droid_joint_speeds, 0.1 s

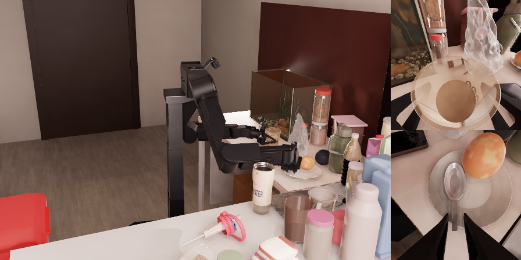R joints -16 48 13 -80 -47 55 53, 526 -336 39, 32 47 -82, 83 -56 1, 29. L joints 0 -1 -20 96 1 4 -17, 574 60 57, 94 -27 -19, -27 -96 0, 99. Torso joints 50. Base. Camera -204 -2019 896, 15 93 -34, 99 -16 0

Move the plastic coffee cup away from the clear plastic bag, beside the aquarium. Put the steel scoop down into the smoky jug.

[0.00, -0.02, 0.00, 0.01, 0.06, 0.00, 0.00, 0.76, 0.04, 0.00, 0.00, 0.00, 0.02, 0.00, -0.01, 0.07, 0.000, 0.000, 0.000, 0.00]
